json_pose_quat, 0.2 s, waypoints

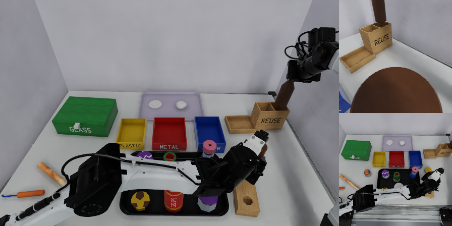R 527 -453 257, 70 -12 -71, 17 99 0, 24. L 246 -259 146, 68 -68 -29, -71 -70 -3, 48. Camera -169 5 677, 75 0 -66, 1 -100 1
{"right": {"position": [0.527, -0.453, 0.257], "rotation": [0.381, 0.077, 0.921, -0.033], "gripper": 0.024}, "left": {"position": [0.246, -0.259, 0.146], "rotation": [0.220, 0.739, -0.318, 0.552], "gripper": 0.048}}

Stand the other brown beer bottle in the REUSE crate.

{"right": {"position": [0.527, -0.454, 0.255], "rotation": [0.380, 0.078, 0.921, -0.030], "gripper": 0.000}, "left": {"position": [0.246, -0.262, 0.154], "rotation": [0.233, 0.731, -0.304, 0.565], "gripper": 0.002}}
